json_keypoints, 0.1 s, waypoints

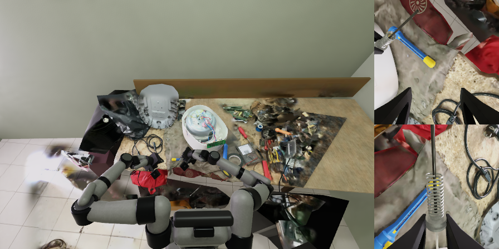R 436 67 118, 23 59 -78, 45 64 62, 20. L 381 213 153, 26 -49 -83, -38 74 -56, 53. Camera -95 52 1135, 63 -2 -78, -2 -100 0
{"right": {"points": [408.1, -3.5, 211.2, 427.0, 53.8, 105.6, 445.1, 79.8, 130.6]}, "left": {"points": [350.1, 272.1, 252.8, 367.0, 239.4, 132.9, 394.9, 186.1, 173.4]}}

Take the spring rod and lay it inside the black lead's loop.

{"right": {"points": [427.9, 13.0, 207.8, 448.7, 93.0, 120.1, 453.7, 105.4, 135.0]}, "left": {"points": [368.7, 272.6, 248.1, 389.1, 224.5, 135.2, 399.2, 175.2, 177.0]}}
